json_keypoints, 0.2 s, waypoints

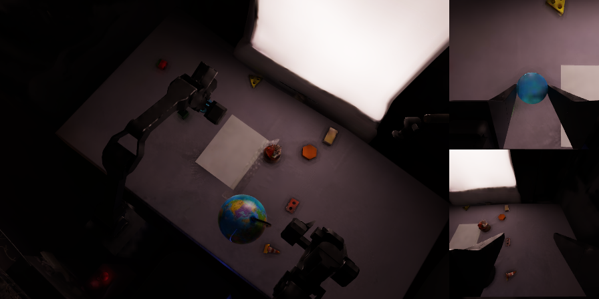R 346 -246 284, 77 0 -64, 1 -100 1, 86. L 474 287 63, 32 3 -95, 7 -100 -1, 47. Camera 118 -104 1297, 22 18 -96, 65 -76 0
{"right": {"points": [254.1, -246.8, 360.9, 345.3, -193.5, 283.1, 346.7, -299.5, 284.3]}, "left": {"points": [436.4, 283.8, 176.7, 476.7, 253.8, 62.7, 471.9, 320.6, 63.1]}}

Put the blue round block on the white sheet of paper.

{"right": {"points": [254.1, -246.9, 360.9, 345.4, -193.7, 283.2, 346.7, -299.7, 284.5]}, "left": {"points": [401.6, 187.8, 169.1, 437.1, 171.6, 55.1, 440.5, 192.5, 55.1]}}
